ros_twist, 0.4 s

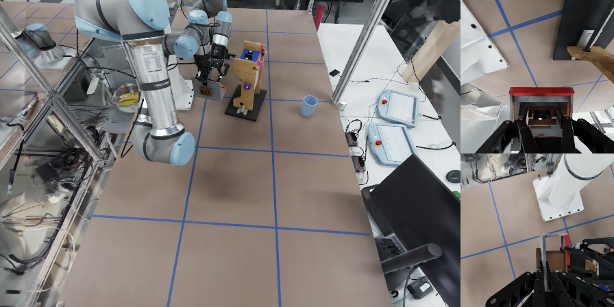R 241 -206 267, 0 5 -100, 27 96 5, 7. L 266 -132 220, -17 -68 -71, 97 -25 1, 61. Camera 414 -1141 1008, -3 58 -82, 100 6 0

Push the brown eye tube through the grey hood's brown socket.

right_twist: {linear: {x: -0.001, y: 0.003, z: 0.001}, angular: {x: 0.01, y: 0.00, z: 0.00}}
right_gripper: {position: 0.000}
left_twist: {linear: {x: -0.004, y: -0.012, z: -0.001}, angular: {x: 0.00, y: -0.01, z: 0.00}}
left_gripper: {position: 0.020}
